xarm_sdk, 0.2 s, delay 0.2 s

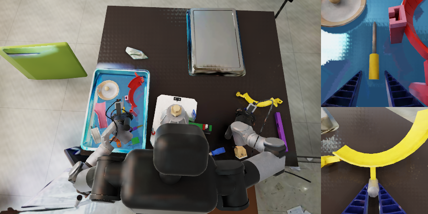R 460 -496 25, 75 -45 -49, -50 -86 3, 18. L 402 283 32, 67 12 -73, 17 -98 -1, 42. Camera -47 22 1341, 35 2 -94, 4 -100 -1
right.set_servo_cartesian([459.8, -496.5, 25.2, 177.0, -60.4, -27.7])
right.set_gripper_position(145)
left.set_servo_cartesian([402.5, 282.6, 32.4, -179.5, -42.9, 9.7])
left.set_gripper_position(344)

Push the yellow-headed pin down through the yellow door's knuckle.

right.set_servo_cartesian([459.6, -496.4, 25.0, 176.9, -60.5, -27.6])
right.set_gripper_position(0)
left.set_servo_cartesian([404.4, 281.9, 29.8, -179.9, -42.8, 9.7])
left.set_gripper_position(0)
